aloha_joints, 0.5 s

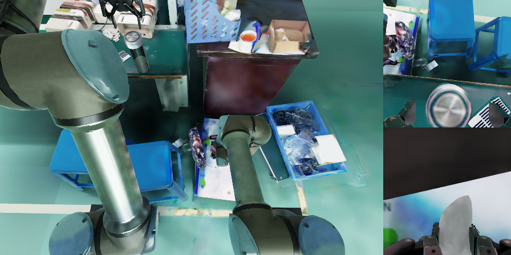R joints 90 22 71 -183 -82 -92, 468 -133 141, -1 13 -99, -100 -5 0, 36. L joints -83 -128 -50 -102 92 2, 715 267 1035, -18 3 -98, -9 99 4, 88. Camera 71 7 1531, 40 1 -91, 1 -100 -1
[-1.444, -2.232, -0.866, -1.788, 1.610, 0.029, 1.00, 1.576, 0.383, 1.238, -3.197, -1.434, -1.600, 0.41]

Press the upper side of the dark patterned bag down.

[-1.444, -2.232, -0.866, -1.788, 1.610, 0.029, 1.00, 1.570, 0.327, 1.314, -3.213, -1.434, -1.607, 0.73]
